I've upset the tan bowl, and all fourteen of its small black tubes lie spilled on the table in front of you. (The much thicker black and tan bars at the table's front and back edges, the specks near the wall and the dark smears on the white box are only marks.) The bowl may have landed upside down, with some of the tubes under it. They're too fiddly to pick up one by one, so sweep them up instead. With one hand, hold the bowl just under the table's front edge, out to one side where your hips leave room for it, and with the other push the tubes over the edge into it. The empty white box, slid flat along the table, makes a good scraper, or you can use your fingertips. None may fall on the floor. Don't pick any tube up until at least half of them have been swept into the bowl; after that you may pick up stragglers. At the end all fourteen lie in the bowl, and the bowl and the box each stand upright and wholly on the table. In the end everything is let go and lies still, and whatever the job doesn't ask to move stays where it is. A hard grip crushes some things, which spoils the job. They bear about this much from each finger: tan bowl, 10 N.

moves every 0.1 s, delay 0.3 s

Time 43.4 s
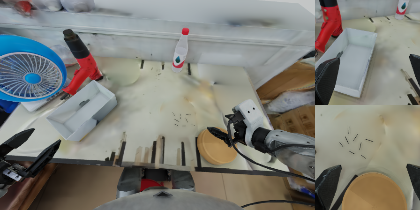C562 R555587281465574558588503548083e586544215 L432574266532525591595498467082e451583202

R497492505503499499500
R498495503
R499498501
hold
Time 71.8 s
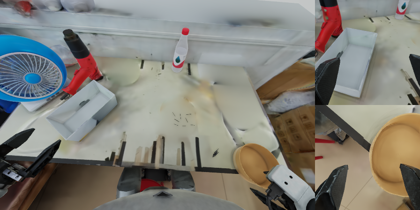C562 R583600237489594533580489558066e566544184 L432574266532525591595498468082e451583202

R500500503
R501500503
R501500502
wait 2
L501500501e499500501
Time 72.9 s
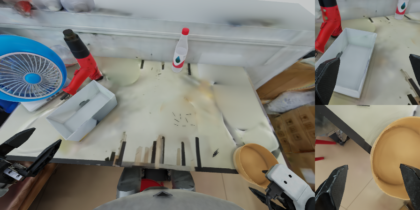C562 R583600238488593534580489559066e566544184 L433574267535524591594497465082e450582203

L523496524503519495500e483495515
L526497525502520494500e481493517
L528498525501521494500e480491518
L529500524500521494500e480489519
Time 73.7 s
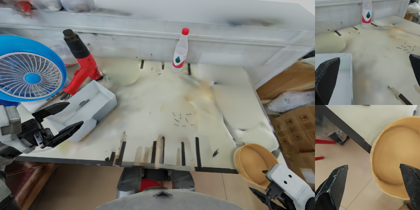C562 R583600238488594533580489559066e566544184 L449572283572517567569491428082e437577214

L513515517490510498500e483478521
L505518515489506500500e484476519
L497520514488502502500e486475517
L488521514488498504500e488474516
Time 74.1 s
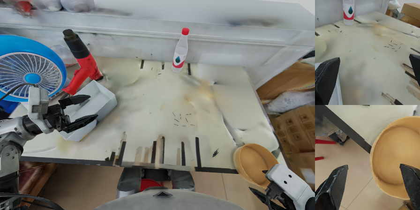C562 R583600238488594533580489559066e566544184 L456577290583522551555482419082e431570221

L478521513489494506500e490473514
L468520511490490509500e491473511
L459516510491487511500e493473509
L452511509493485512500e494473508
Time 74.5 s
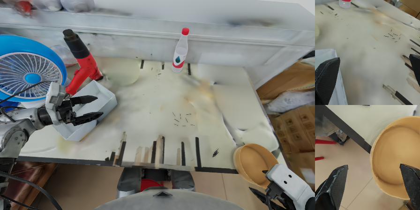C562 R583600238488594533580489559066e566544184 L453586293582535546556472422082e426561226

L446506508496484513500e496474506
L442502505497483514500e497476504
L440497503499483515500e498477502
L441491500500483515500e499479500
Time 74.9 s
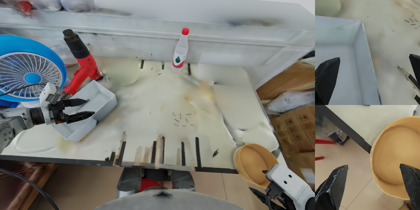C562 R583600238488594533580489559066e566544184 L438592295567553552571473435082e423551229

L444488498501484514500e500481499
L450485498502486513500e500484499
L457484499503488511500e500487499
L466484499503490509500e500490499
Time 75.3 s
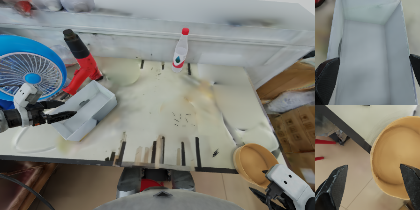C562 R583600238488594533580489559066e566544184 L419593293546566559585485450082e422544229

L476486501503493506500e500493499
L485487503504496504500e500496500
L490490504503497502500
L493490504503498502500
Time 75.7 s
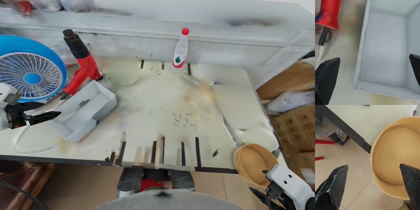C562 R583600238488594533580489559066e566544184 L409590291534570563591493458082e422541229

L492490504503498502500
L493490504503498502500
L493491504503498502500
L495492504503499501500
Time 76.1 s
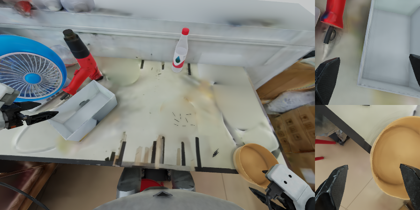C562 R583600238488594533580489559066e566544184 L408590291533570563591494459082e423540229

L496493503
L498496502
hold
hold
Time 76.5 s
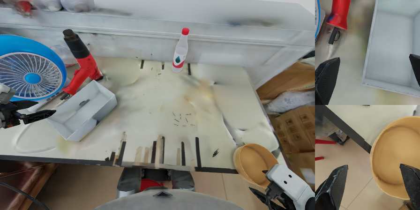C562 R583600238488594533580489559066e566544184 L406588292531569565592497461082e423540229

hold
R499505501500500500466 L501506502500500500460
R499510502500500500466 L502512504500500500460
R499513502500500500480 L501515504499500501468
R499512502 L500516503499500501487
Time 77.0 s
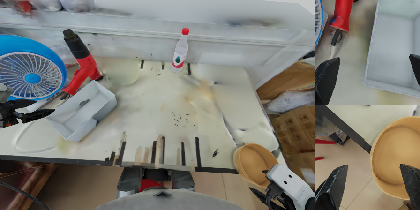C562 R582600238488593533580489559052e566545184 L406588293531568566592496460068e423541229

R499511502 L499515502499500501495
R499510501 L499514502
R500509501 L499512502
R499508501 L500512501
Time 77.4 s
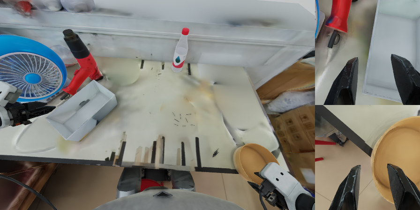C562 R582604239488593534580489559032e567547185 L407593295532568566592496460036e423544231

R499508501 L500511501
R499507501 L500511501
R499506501 L500510501
R499505501 L501509500
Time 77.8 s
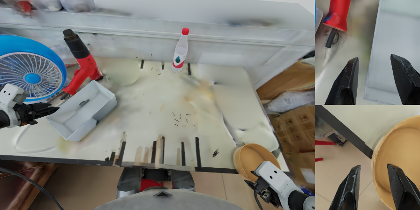C562 R582607240488593533580489559032e567548186 L407596296531568567592496461036e423547232

R500505501 L501508500
R500505501 L501508500
R499504501 L501508500
R499504501 L501507500
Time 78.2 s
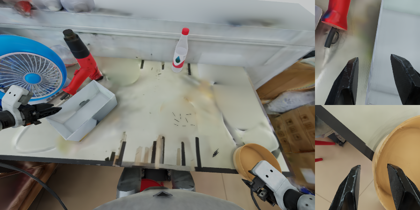C562 R582609240488594533580489559032e567549186 L407598297531568567592497461036e423549234

R499504501 L501507500
R499505501 L501508501
R499505501 L501508501
R499504501 L501508500
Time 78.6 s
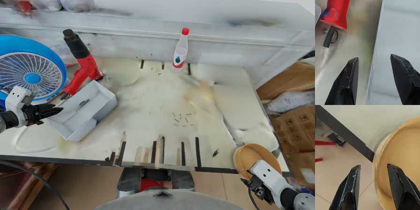C562 R582610240488594533580489559032e568550187 L407600298531568567592497461036e424551235

R499504501 L502508500
R499504501 L502508500
R499503501 L502507500
R499502501500500500474 L501505499498501501464
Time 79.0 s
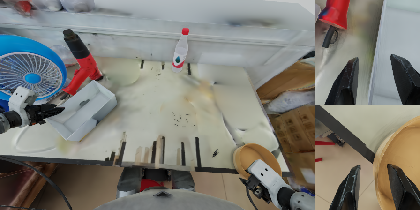C562 R581612240488594533580489559032e568551187 L407601298531568567592497461036e424552236

R499501501500500500474 L502503499498501501464
R500501500500500500487 L502503498498501500479
L501504499
L502504498
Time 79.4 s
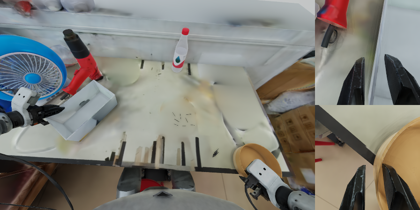C562 R581613241488594533580489559005e568552187 L408602298531568566592497460004e425553237

L501503498
L501503499
L501502499
L501502499
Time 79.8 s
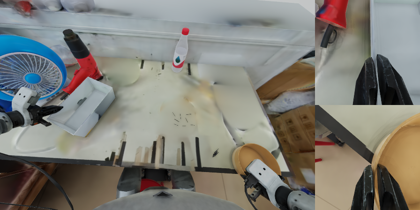C562 R581613241488594533580489560004e568552187 L407602299531568566592497461002e425553237

L501502498
L501502498
L500502498
L500502499
